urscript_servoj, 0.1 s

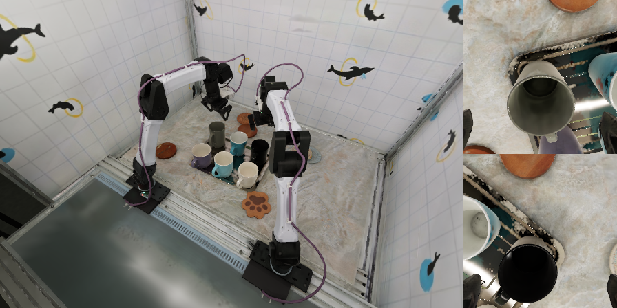R joints 33 127 130 -73 0 -9, 423 -30 186, 30 18 -94, 66 -75 6, 96. L joints -16 117 115 -79 1 -1, 410 196 178, 16 -5 -99, -23 -97 1, 96. Camera -249 -264 783, 58 34 -74, 51 -86 0
servoj([0.5790, 2.2118, 2.2689, -1.2747, -0.0028, -0.1585]) # right
rq_move(0) # right
servoj([-0.2787, 2.0352, 2.0069, -1.3771, 0.0089, -0.0157]) # left
rq_move(0) # left

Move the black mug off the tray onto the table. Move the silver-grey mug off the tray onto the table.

servoj([0.5878, 2.2814, 2.2937, -1.4463, -0.0380, -0.1981]) # right
servoj([-0.2955, 2.1445, 2.1594, -1.6031, 0.0080, 0.0039]) # left
